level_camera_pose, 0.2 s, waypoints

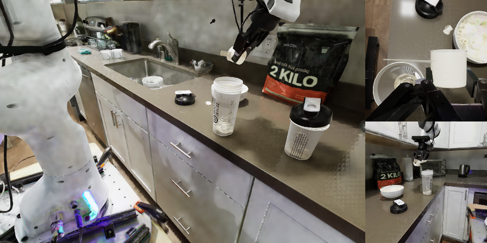R 183 139 643, -28 86 42, 74 -8 67, 45. Camera 387, 0 51 86, 100 1 0
R546535411472586542574492567045

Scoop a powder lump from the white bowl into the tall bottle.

R544533395476593529573498568004
